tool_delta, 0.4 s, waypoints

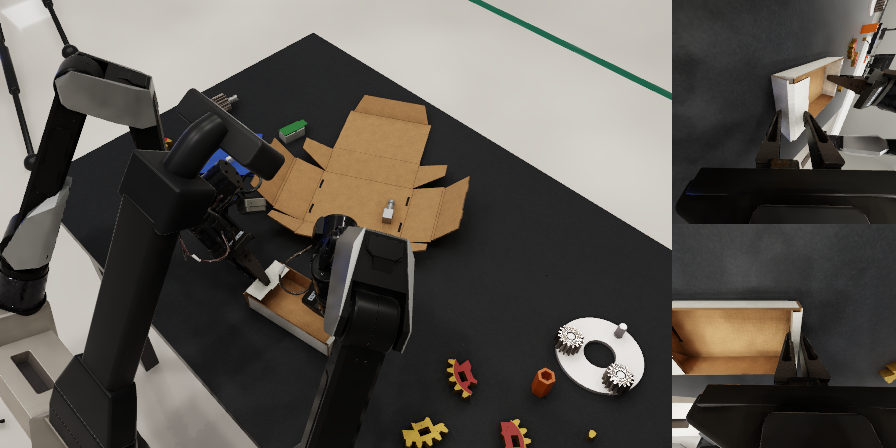R 12 943 576, 11 99 10, 82 -3 -58, 9. L -132 928 673, 67 65 -36, 48 -75 -45, 26. Camera 964, 0 76 65, 100 0 0

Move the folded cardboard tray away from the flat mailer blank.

R500498500500500500491 L501511501533500501497
